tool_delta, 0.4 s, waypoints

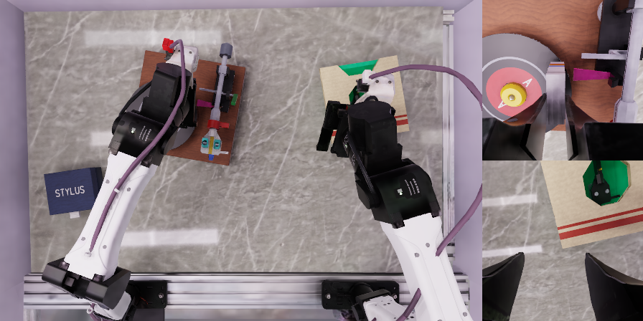R 205 666 62, 4 83 56, 100 1 -9, 69. L -133 722 120, 7 87 48, 99 0 -15, 18. Camera 856, -1 100 0, 100 1 0

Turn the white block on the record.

R501500501500500500501 L499496500486501525482
